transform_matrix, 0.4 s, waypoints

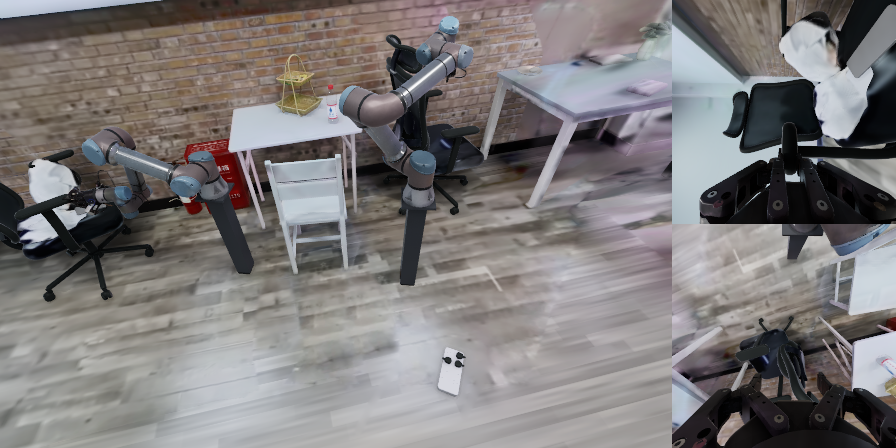R 377 -601 1092, 50 -1 -87, 0 100 -1, 88. L -171 1290 711, -25 97 0, 0 0 -100, 19. Camera -1279 -377 1671, 72 15 -68, 14 -99 -7
right matrix: -0.866 0.001 0.501 0.377 -0.004 1.000 -0.008 -0.601 -0.501 -0.009 -0.865 1.092; gripper: 0.088
left matrix: 0.968 0.000 -0.252 -0.171 0.252 -0.003 0.968 1.290 -0.001 -1.000 -0.003 0.711; gripper: 0.019

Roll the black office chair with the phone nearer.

left matrix: 0.971 0.000 -0.238 -0.198 0.238 -0.002 0.971 1.241 0.000 -1.000 -0.002 0.711; gripper: 0.000
